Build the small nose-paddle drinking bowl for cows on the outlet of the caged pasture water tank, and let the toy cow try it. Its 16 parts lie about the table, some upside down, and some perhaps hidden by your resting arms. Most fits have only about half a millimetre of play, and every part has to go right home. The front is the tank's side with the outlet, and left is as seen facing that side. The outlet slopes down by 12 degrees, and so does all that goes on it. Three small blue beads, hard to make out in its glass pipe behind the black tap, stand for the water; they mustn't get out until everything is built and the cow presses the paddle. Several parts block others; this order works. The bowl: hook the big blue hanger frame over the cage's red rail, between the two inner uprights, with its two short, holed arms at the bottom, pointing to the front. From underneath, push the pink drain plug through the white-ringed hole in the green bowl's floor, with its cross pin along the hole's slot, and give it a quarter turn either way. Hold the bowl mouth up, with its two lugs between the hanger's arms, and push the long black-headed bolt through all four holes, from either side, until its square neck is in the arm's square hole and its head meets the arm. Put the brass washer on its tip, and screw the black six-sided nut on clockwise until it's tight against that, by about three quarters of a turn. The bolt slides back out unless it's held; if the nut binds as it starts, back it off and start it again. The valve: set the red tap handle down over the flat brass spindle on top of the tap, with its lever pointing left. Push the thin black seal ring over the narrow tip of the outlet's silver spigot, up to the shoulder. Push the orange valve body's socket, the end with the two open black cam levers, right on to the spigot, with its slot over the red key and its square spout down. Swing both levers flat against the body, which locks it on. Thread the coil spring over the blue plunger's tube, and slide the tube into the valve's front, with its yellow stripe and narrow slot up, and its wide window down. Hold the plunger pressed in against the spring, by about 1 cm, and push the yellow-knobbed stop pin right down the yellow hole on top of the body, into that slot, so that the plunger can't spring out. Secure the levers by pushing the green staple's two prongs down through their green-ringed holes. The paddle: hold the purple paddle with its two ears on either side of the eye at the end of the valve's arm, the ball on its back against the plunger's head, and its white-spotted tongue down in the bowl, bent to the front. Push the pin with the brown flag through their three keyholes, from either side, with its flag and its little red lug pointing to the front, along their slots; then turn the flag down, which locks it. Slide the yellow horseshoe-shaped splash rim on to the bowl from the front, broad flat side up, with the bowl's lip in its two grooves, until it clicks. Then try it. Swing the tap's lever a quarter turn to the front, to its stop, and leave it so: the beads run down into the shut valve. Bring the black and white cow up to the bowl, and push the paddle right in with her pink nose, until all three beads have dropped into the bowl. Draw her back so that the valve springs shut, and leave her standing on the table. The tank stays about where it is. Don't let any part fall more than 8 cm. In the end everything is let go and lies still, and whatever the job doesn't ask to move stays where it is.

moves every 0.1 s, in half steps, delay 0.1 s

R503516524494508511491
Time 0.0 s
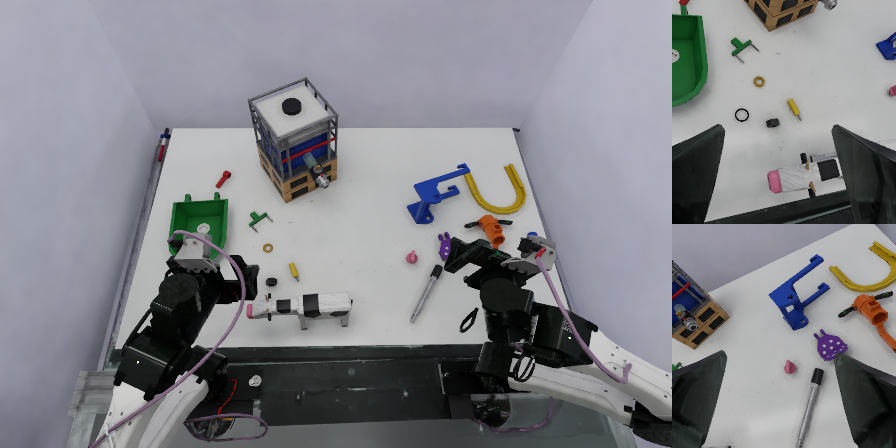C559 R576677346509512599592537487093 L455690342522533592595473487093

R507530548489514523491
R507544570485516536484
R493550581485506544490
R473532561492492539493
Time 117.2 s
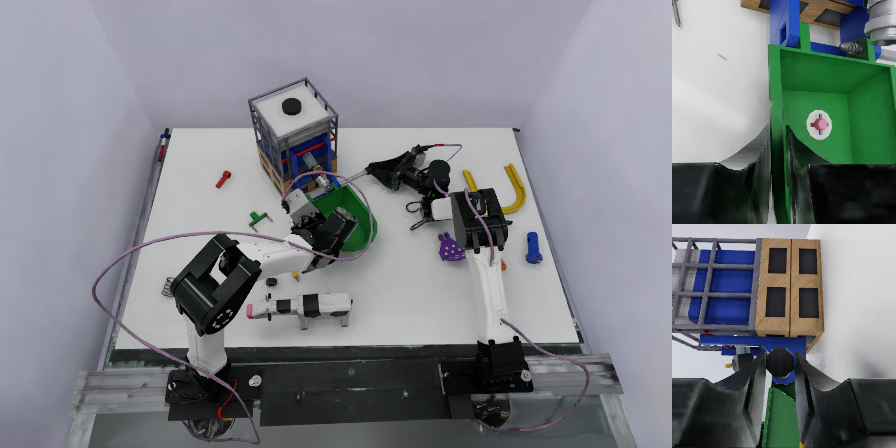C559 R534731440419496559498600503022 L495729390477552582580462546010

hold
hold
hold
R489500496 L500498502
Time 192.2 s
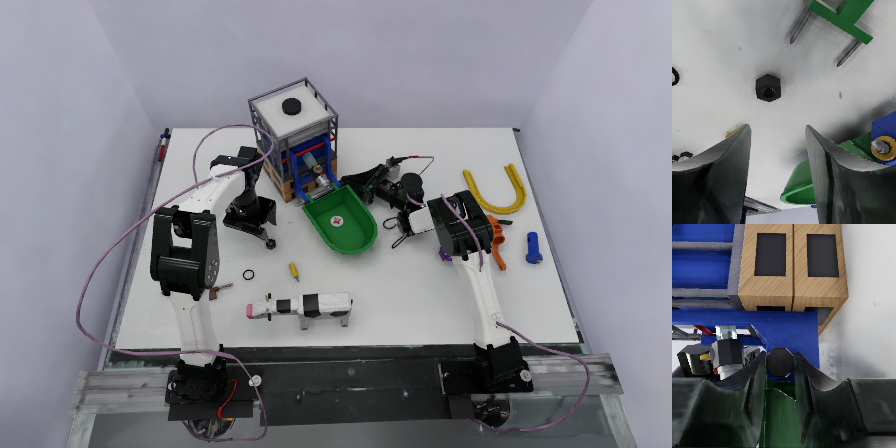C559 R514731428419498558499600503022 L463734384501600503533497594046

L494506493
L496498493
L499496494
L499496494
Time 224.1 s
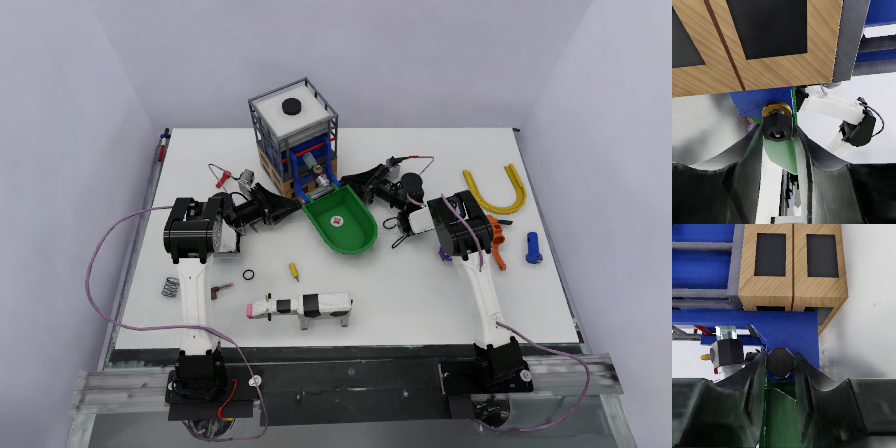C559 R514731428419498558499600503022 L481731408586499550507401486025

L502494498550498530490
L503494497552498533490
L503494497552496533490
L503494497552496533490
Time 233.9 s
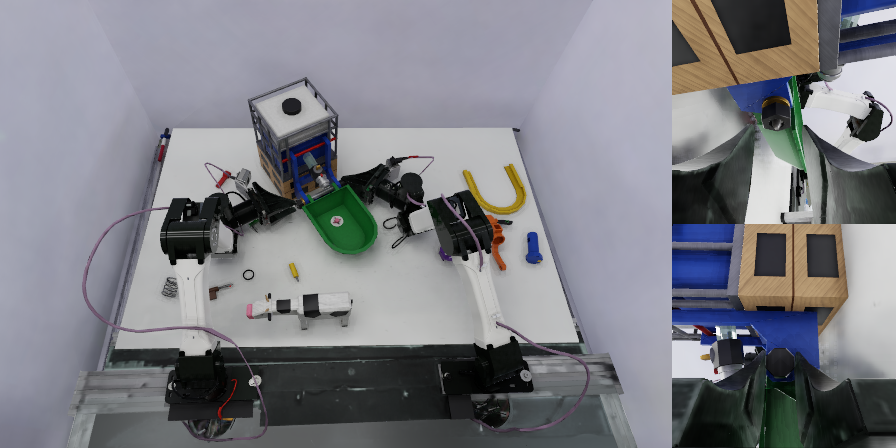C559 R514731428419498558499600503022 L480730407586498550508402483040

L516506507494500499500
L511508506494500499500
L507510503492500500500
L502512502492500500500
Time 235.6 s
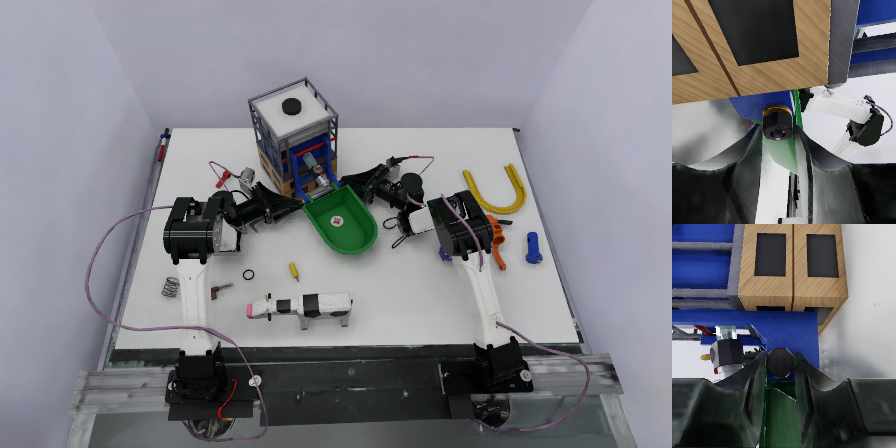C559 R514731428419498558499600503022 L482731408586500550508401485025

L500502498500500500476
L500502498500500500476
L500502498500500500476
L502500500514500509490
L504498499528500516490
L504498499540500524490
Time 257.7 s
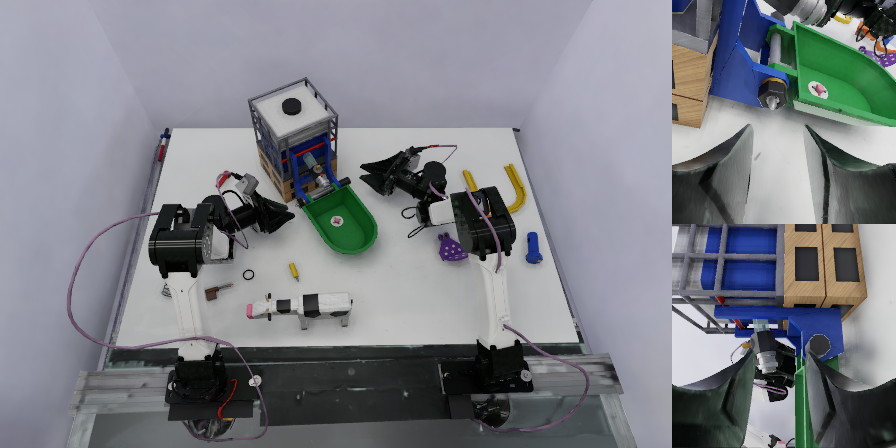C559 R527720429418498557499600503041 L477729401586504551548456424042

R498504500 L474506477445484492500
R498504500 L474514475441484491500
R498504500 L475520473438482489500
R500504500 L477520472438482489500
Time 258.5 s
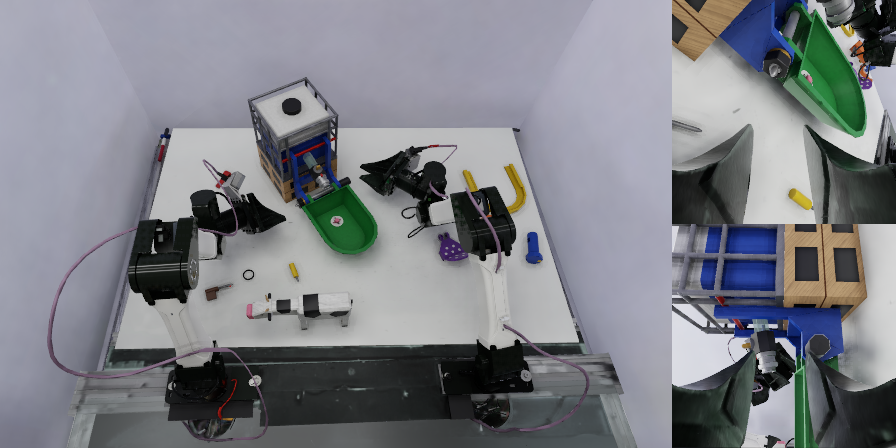C559 R527720429418498557500600503041 L470728395577525558553424462042

L476520464441478491500
L476520464439476491500
L476520464439476493505
L478516464441474493505
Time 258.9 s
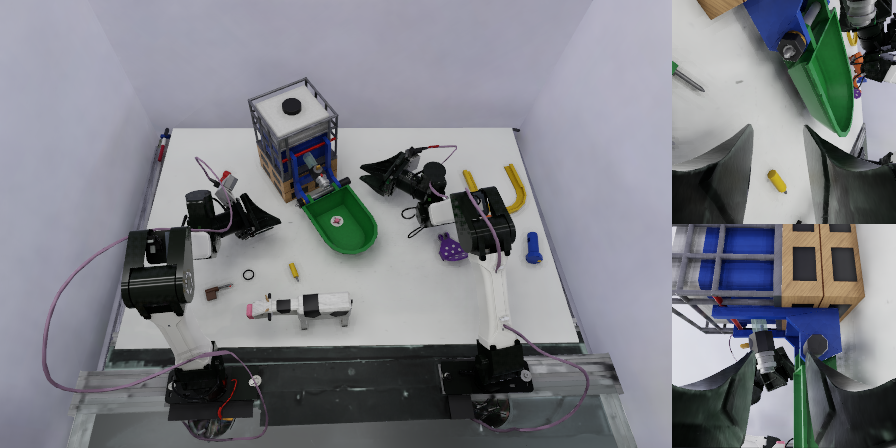C559 R527721429418498558500600503041 L467729391572538558554416488043

L476514466443474494500
L475508469443474494500
L475506469446472496500
L474504473446472498500
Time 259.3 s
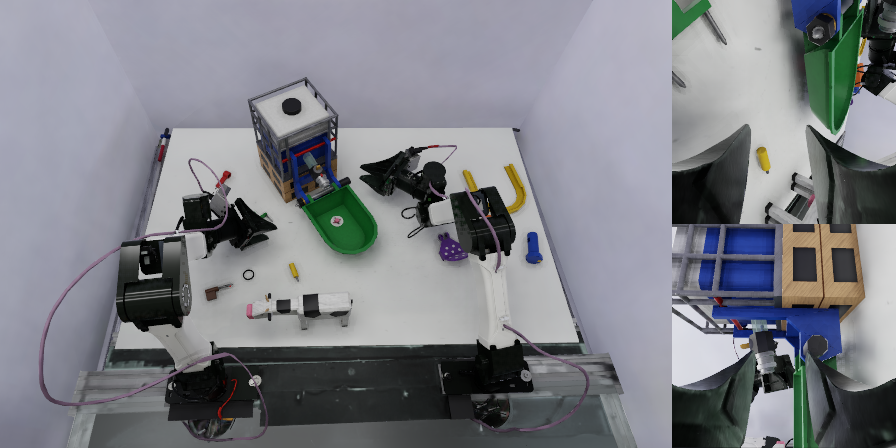C559 R527721429418498557500600503041 L464731385566552555552416517046

L475500473446472498500
L474500473447472500500
L473502471447470500500
L474502467447470502500
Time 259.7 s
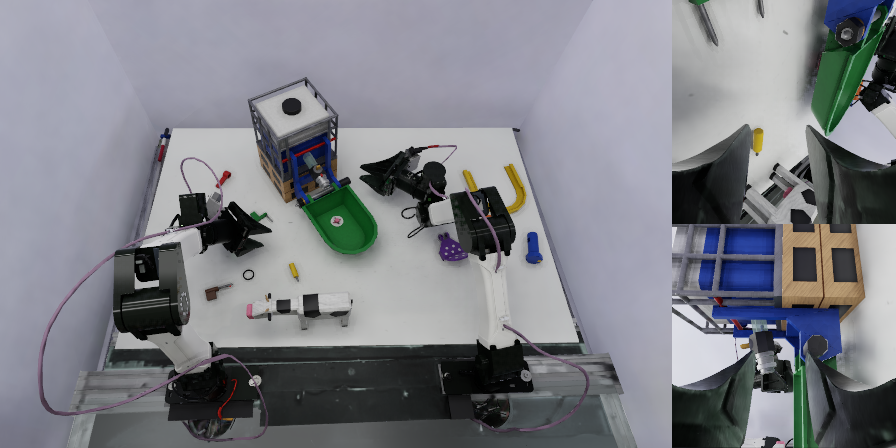C559 R527721429418498557500600503041 L461731381559565549549424542046

L474502465448470503500
L472500467448470503500
L472498465448470505500
L471500463446470506500
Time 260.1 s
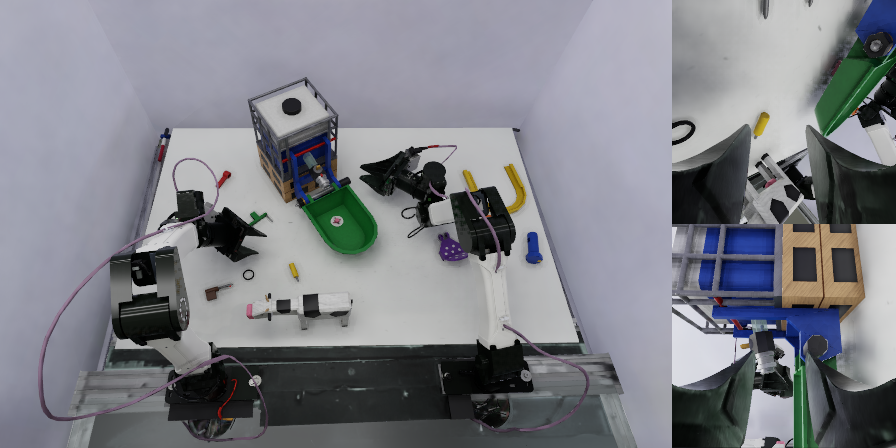C559 R527721429418498557500600503041 L457731376551576540544437564046

L473500461446470508500
L472500459447470510500
L472500457445470512500
L472502455443470513500
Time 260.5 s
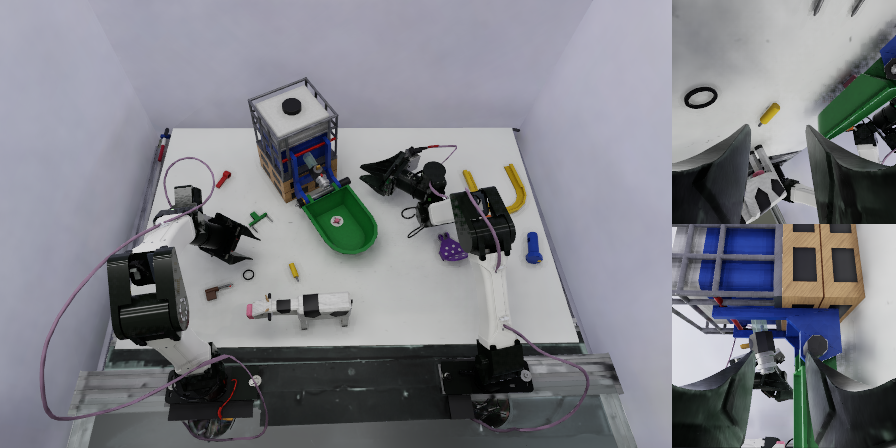C559 R527721429418498557500600503041 L454730372542586527538456581046

L474502455444472515500
L475506452442472515500
L477516450440474515500
L479522451438474516500
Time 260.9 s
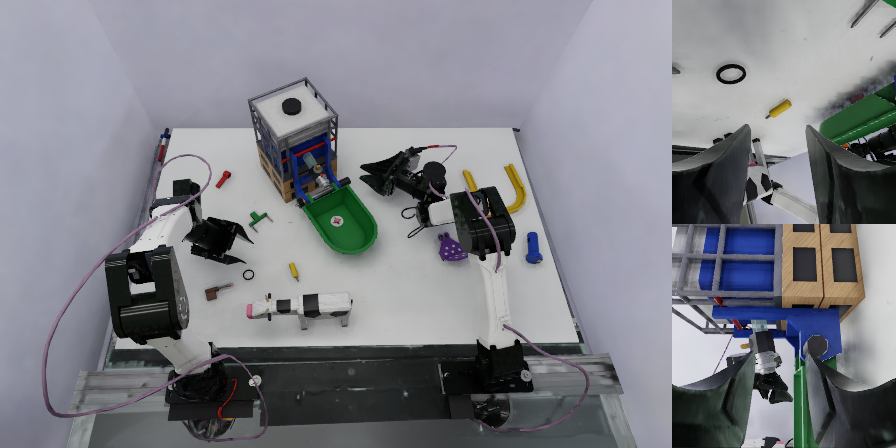C559 R527721429418498557500600503041 L450729367533594514530476593046

L487528458450480513500
L493528467463486508500
L498528474477492505500
L502528479482494502500
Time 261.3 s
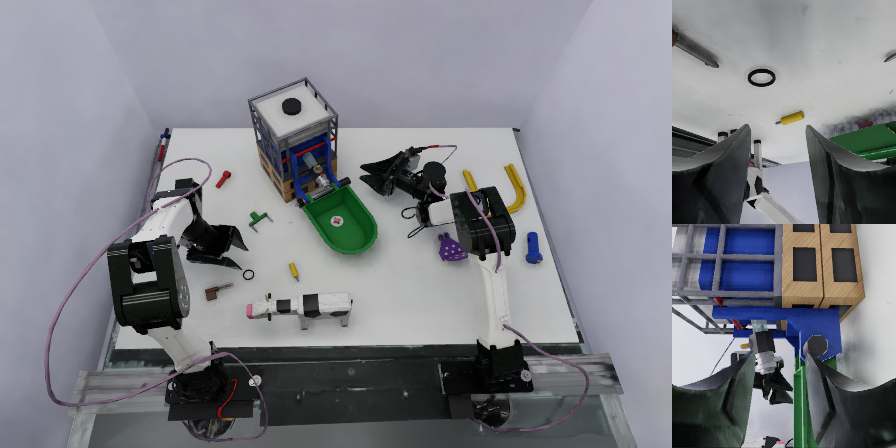C559 R527721429418498557500600503041 L448731365527596502523492597046

L504532481484496500500
L505536478482496500500
L506532480484498500500
L505526485485498499500
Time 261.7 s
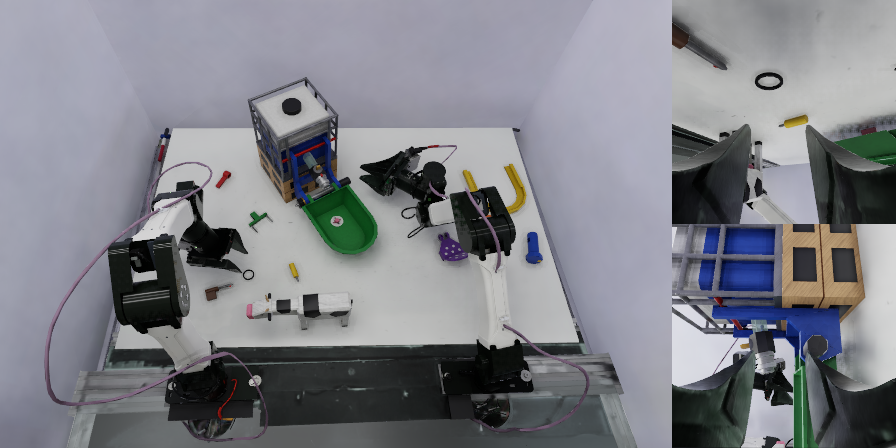C559 R527721429418498557500600503041 L447733363526596499522495598046

L505522487487498499500
L506520489489498498500
L506520489489500498500
L506520489489500498500
L506516489490500500500
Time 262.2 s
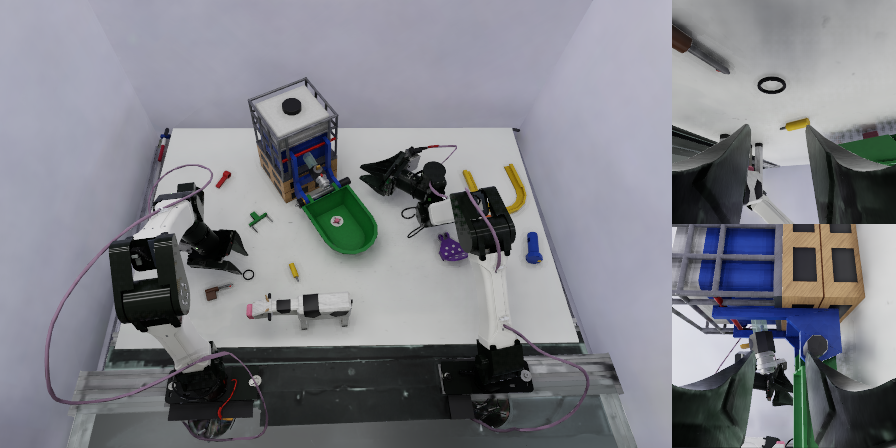C559 R527721429418498557500600503041 L448735363527596497521497598046

L504510491494500499500
L503502495
hold
hold
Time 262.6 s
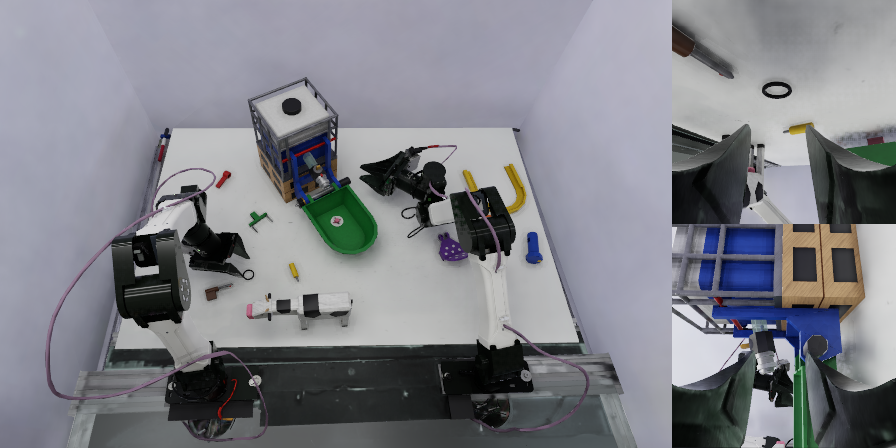C559 R527721429418498557500600503041 L448736362527596495521499598046

hold
L502514498
L503528497498500500500
L505534497
L507532503
L506528507
L506522507
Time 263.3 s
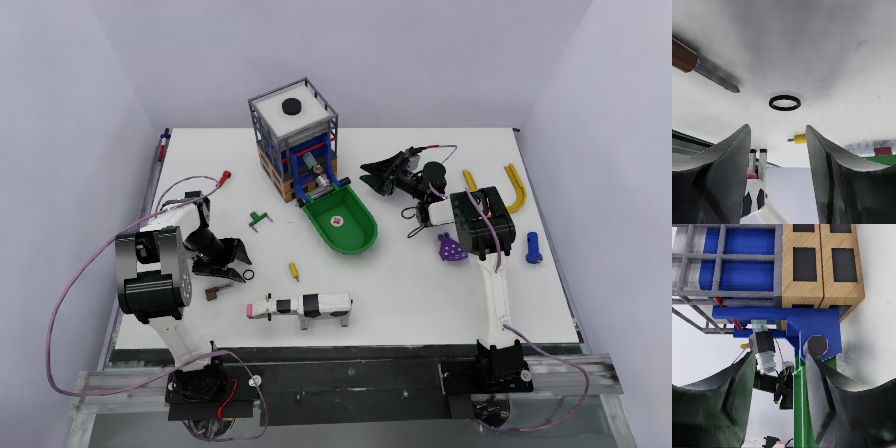C559 R527721429418498557500600503041 L449741360527596492521502598046

L504518507
L503516505
L504516507
L503520505
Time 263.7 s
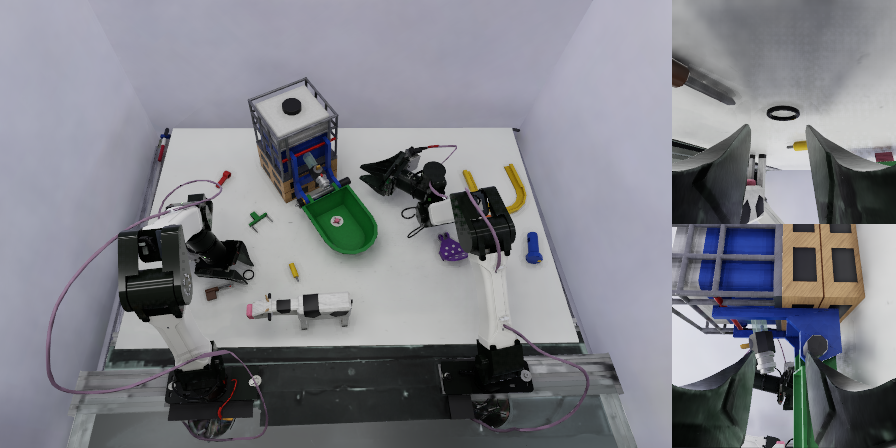C559 R527721429418498557500600503041 L450744360527596493521501598046

L503518505
L503512503
L501506506
L501502506
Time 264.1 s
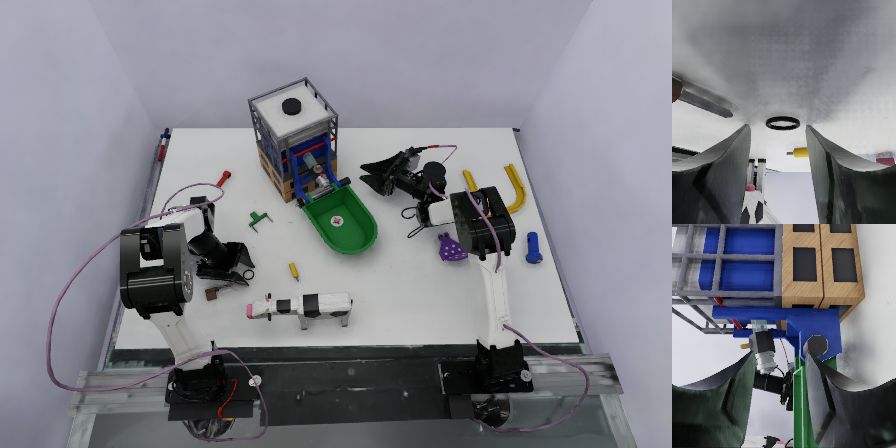C559 R527721429418498557500600503041 L450746360527596493521501598046

L501500504
hold
hold
L500500502500500502460
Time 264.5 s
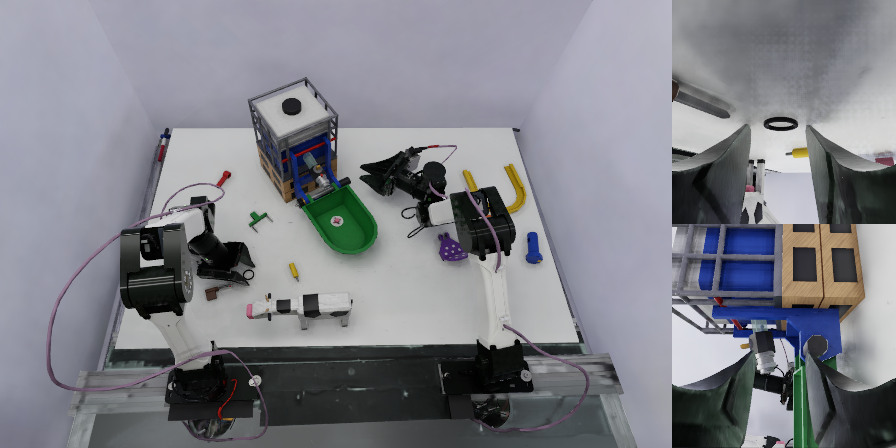C559 R527721429418498557500600503041 L450746360527596493521501598046

L500500502500500502460
L500500500500500502466
L498500500500498500473
L498500500500498500473
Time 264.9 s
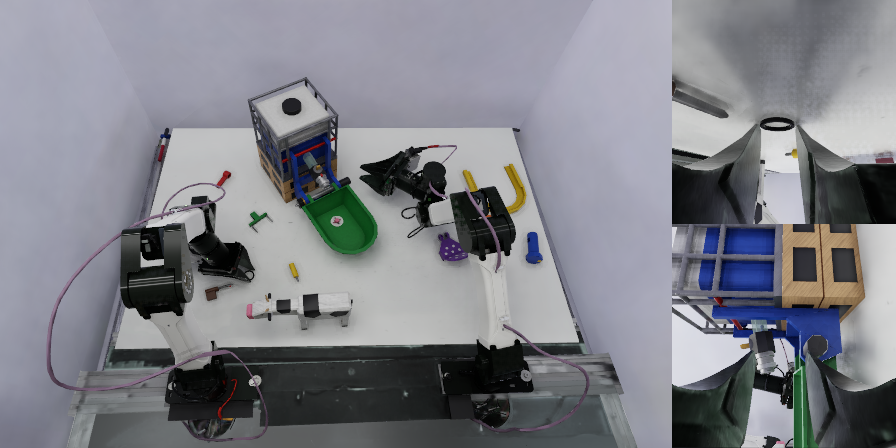C559 R527721429418498557500600503041 L451746360526596493521501598028

L498500500500500500473
L498490500
L498478500
L498454500
L498432502
L499434504
L499446504
L500466498
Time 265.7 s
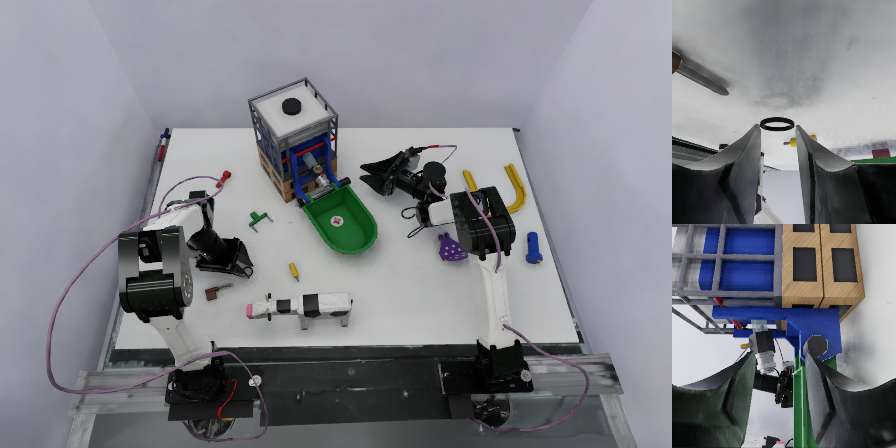C559 R527721429418498557500600503041 L450740361526596494521500598028

L499478496
L500480500
L499480504
L499482504
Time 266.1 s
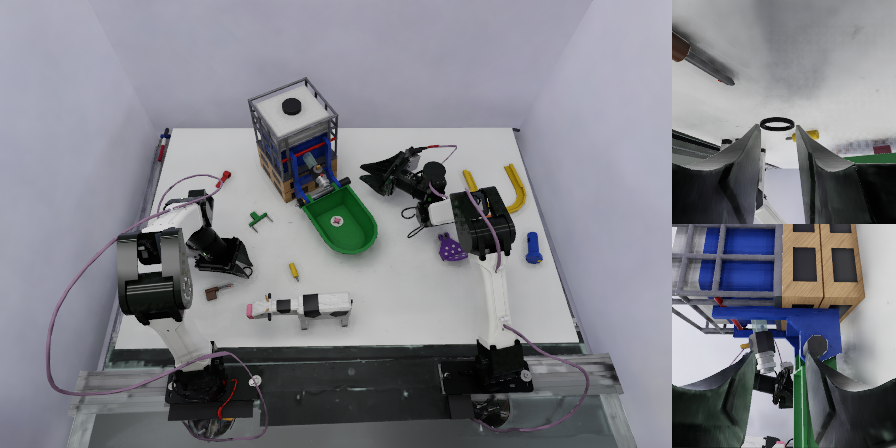C559 R527721429418498557500600503041 L450739360526596492521502598028

L499484504
L500490502
hold
hold
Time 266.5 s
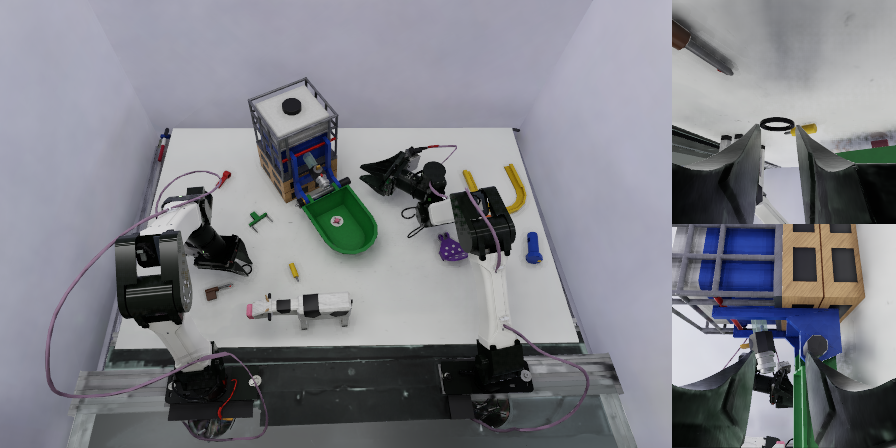C559 R527721429418498557500600503041 L450737361526596494521500598028

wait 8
L506498509510510508490
L514494515518522515490
L521488522527532521490
L522482526534538523490
L520480533537538527490
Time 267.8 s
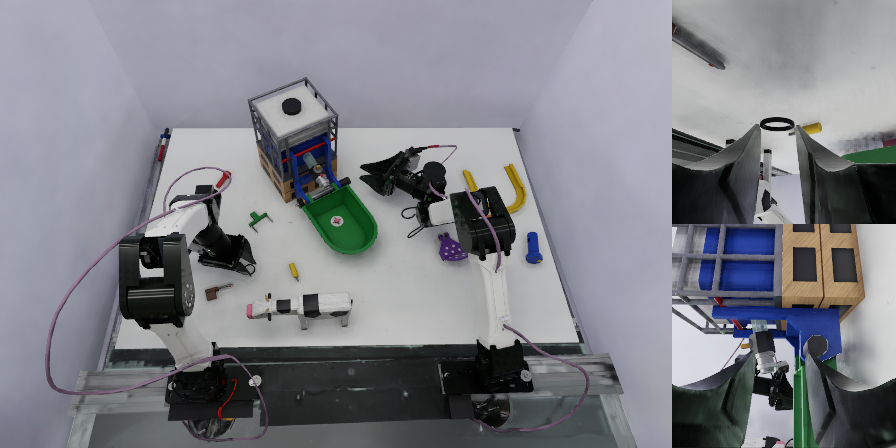C559 R527721429418498557500600503041 L454736362519598498533496594028

L516482533537538527490
L518486533537538529490
L518486535537536529490
L520484536539536528490
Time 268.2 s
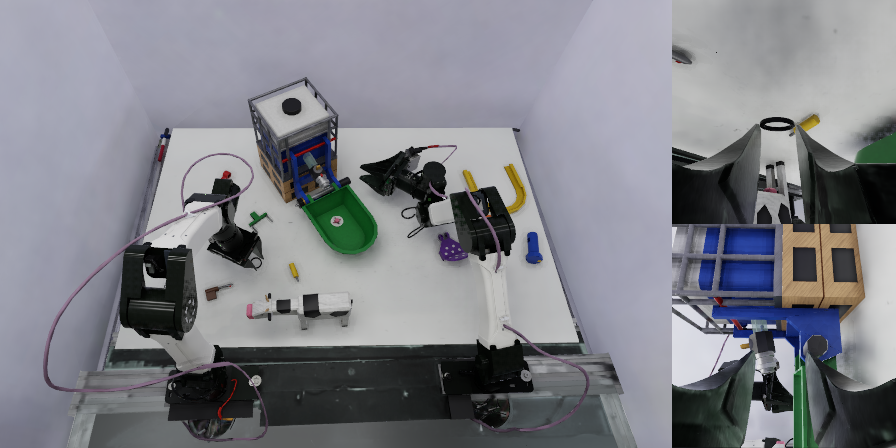C559 R527721429418498557500600503041 L458733365508599511551486585028

L520484536537536529490
L520484536538534531490
L520486536538534531490
L521484538539532530490
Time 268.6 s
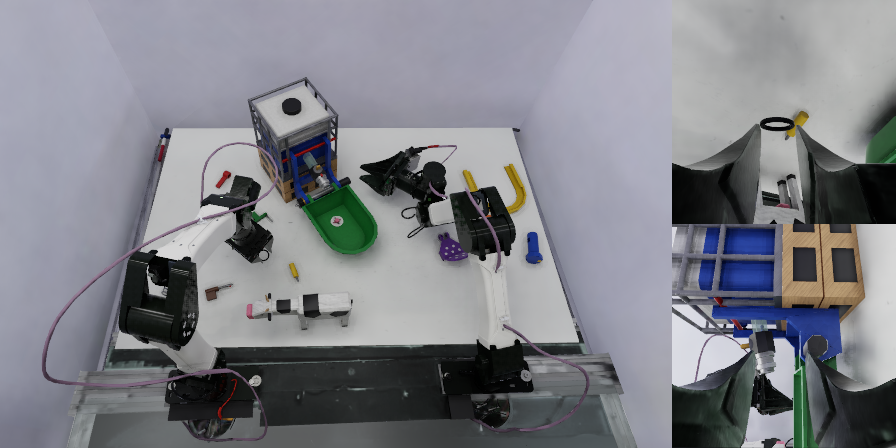C559 R527721429418498557500600503041 L463730369500597526568481571028

L521480540542530532490
L524478542544528531490
L526476545546528533490
L527474547546524533490
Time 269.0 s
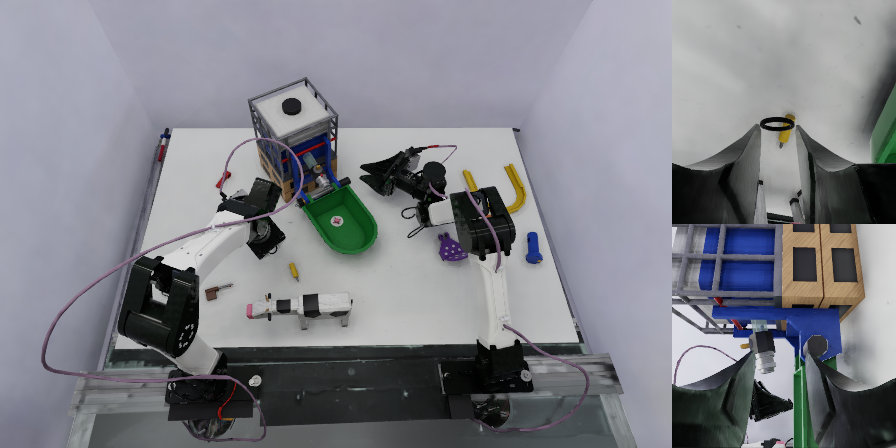C559 R527721429418498557500600503041 L469727373494590542581480555028

L528472551548522532490
L530468553551520534490
L533466554552516533490
L537460555554512533490
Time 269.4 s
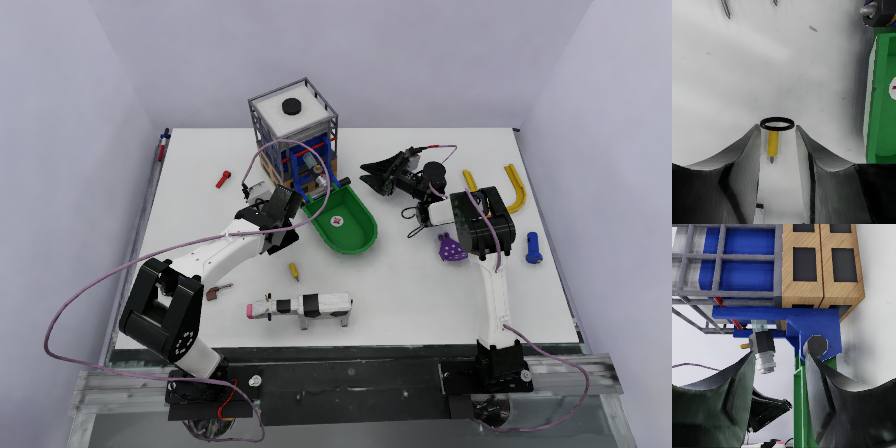C559 R527721429418498557500600503041 L475724377489580559590483540028

L538458559556508531490
L540462561556502531490
L540468561556498531490
L546472561556492531490
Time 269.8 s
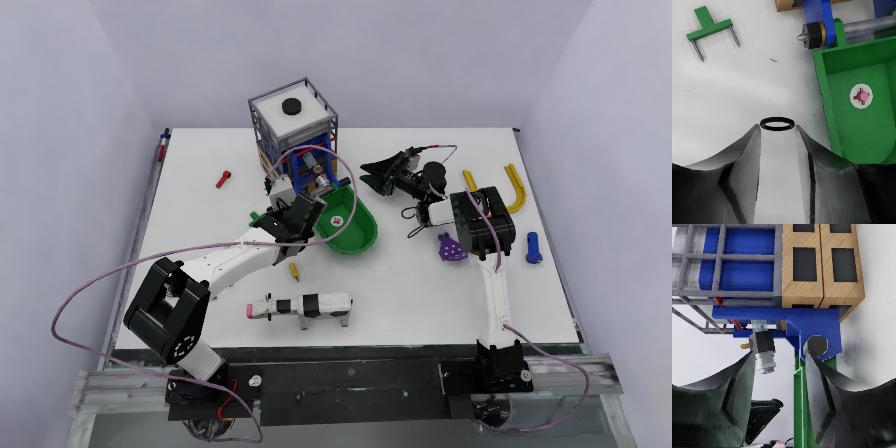C559 R527721429418498557500600503041 L483719384484562577595487530028

L548468561559488528490
L553468564560482521490
L558464567563476517490
L562464568563468507490
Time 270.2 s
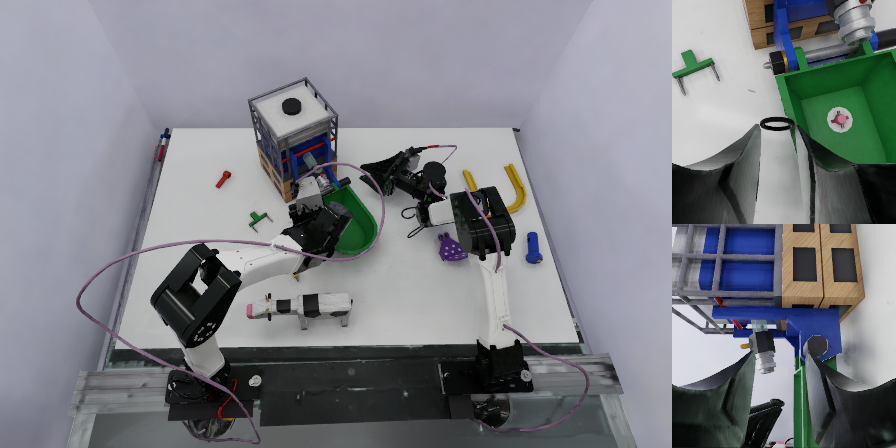C559 R527721429418498557500600503041 L492719391476541588596495528028

L561462564561466499490
L541464546550470495490
L529468537545470490490
L521472532540470485490
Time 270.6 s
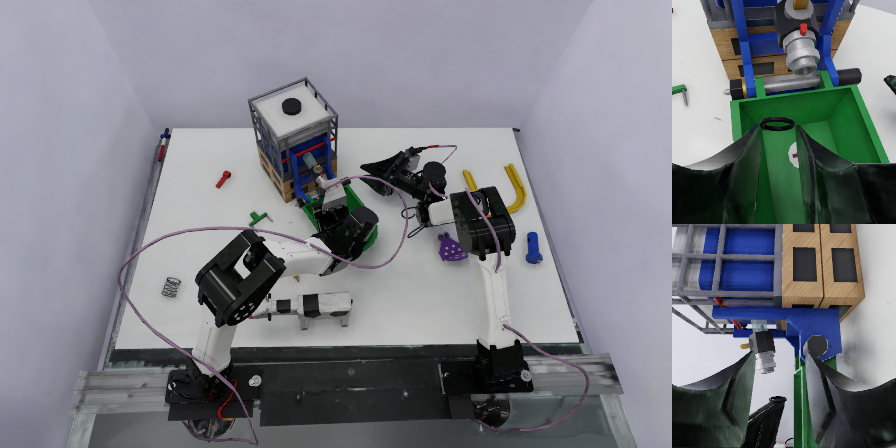C559 R527721429418498557500600503041 L501719398466521592593491536028

L525478531537472484490
L518486518528478488490
L505490513521484491490
L497486513515488493490
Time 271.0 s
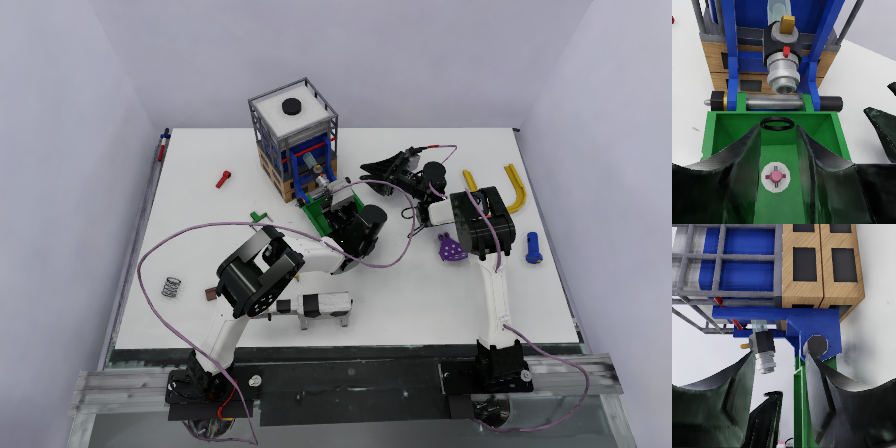C559 R527721429418498557500600503041 L504718403458511590588482543028

L496486517513490493490
L495492522511492493490
L494498520507492496490
L489502523508492498490
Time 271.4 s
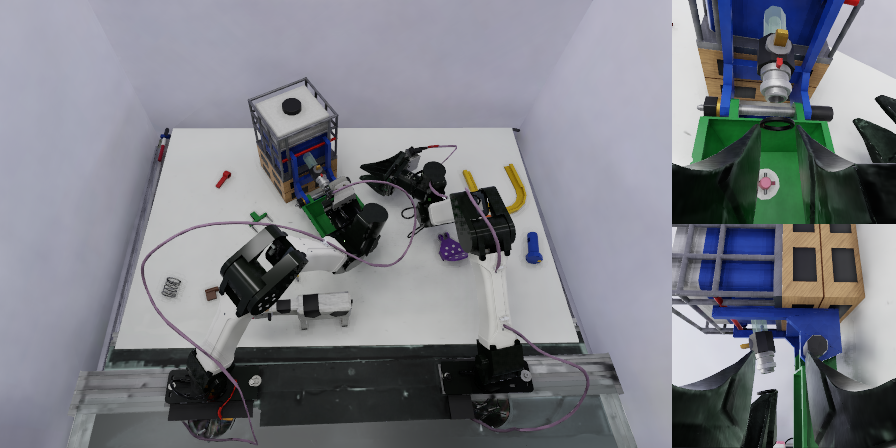C559 R527721429418498557500600503041 L505715404457508590587477543028

L488502521506492499490
L491502514505494497490
L492502508503494497490
L495502505503496497490
